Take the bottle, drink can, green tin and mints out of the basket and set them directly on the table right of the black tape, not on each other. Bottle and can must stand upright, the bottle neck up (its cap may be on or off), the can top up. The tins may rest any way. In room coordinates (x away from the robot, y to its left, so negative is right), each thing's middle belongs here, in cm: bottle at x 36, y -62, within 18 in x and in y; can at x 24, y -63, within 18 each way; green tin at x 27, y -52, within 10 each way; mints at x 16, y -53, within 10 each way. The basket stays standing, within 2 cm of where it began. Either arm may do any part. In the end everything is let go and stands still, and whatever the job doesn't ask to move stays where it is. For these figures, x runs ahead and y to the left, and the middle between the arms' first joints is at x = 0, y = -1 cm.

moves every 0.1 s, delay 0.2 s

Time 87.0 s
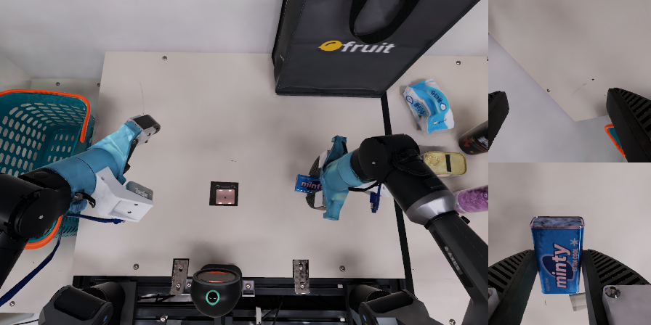C575 R543663282481598502480498402040 L454632295520582553433551446092

R539504483498510501490
R539505483498510501490
R538505483498510500490
R537505482498510500490
R537505481499511500490
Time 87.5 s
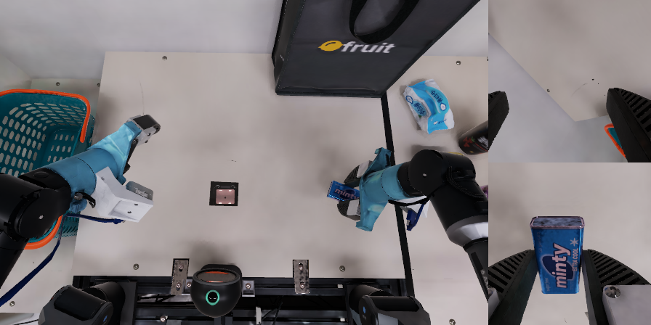C575 R561663277482598504463497407040 L454632295520582553433551446092

R538505481499511500490
R537506480499511500490
R537506480499510500490
R536506479499510500490
R536505479499511500490
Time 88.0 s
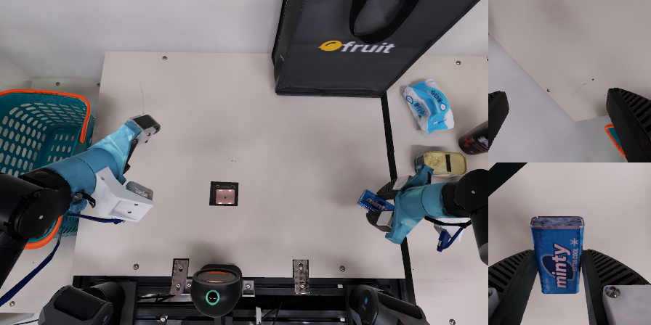C575 R578664271483598508446498416040 L454632295520582553433551446092

R536505479499511500490
R536505478499511500490
R536505478499510500490
R535505478499510500490
R536504479499510500490
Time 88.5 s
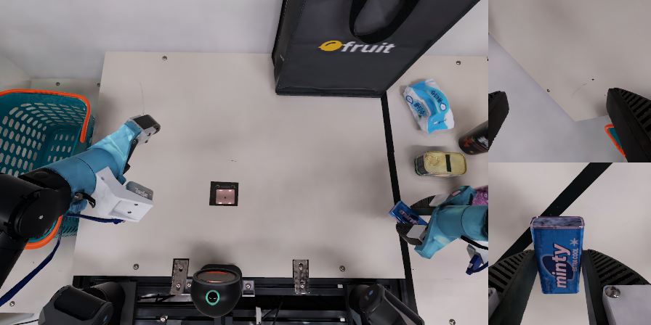C575 R595664264487598512430499428040 L454632295520582553433551446092

R537503480499510501490
R538504481500510501490
R538505482500509501490
R538506485500509501490
R538508488501508501490
